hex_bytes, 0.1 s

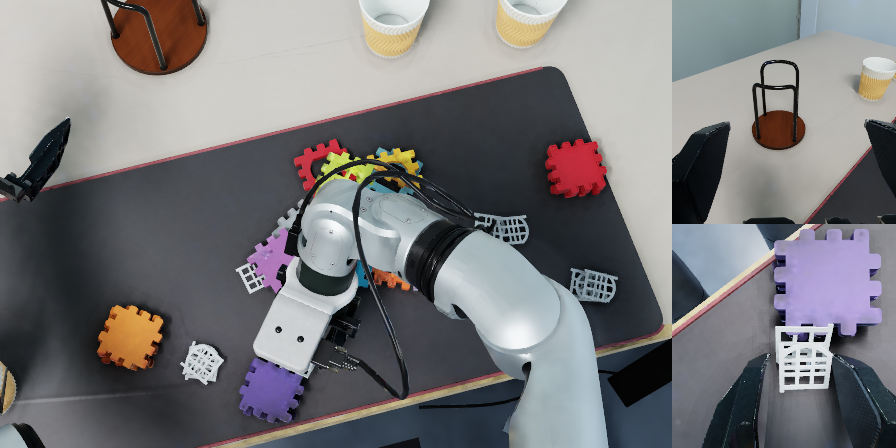R -30 911 184, -19 86 -48, -92 2 40, 34. L -266 744 358, 46 15 87, 88 0 -47, 82. Camera 929, 0 95 32, 100 0 0

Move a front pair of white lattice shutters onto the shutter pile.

8008008008077FD803AF3800800800800800800000
